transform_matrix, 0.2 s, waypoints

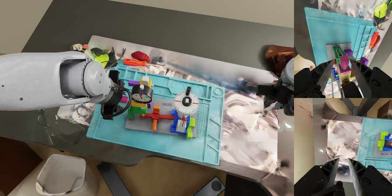R 442 -275 169, 2 -1 -100, 0 100 -1, 22. L 409 161 140, 28 -25 -93, 96 4 28, 43. Camera 83 40 790, 47 7 -88, 16 -99 0
right matrix: -1.000 0.005 0.017 0.442 0.005 1.000 -0.005 -0.275 -0.017 -0.005 -1.000 0.169; gripper: 0.022
left matrix: 0.038 0.958 0.284 0.409 0.967 0.036 -0.251 0.161 -0.251 0.285 -0.925 0.140; gripper: 0.043

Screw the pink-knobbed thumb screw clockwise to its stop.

right gripper: 0.023
left matrix: 0.000 0.991 0.135 0.415 0.968 0.034 -0.247 0.162 -0.249 0.131 -0.960 0.143; gripper: 0.044
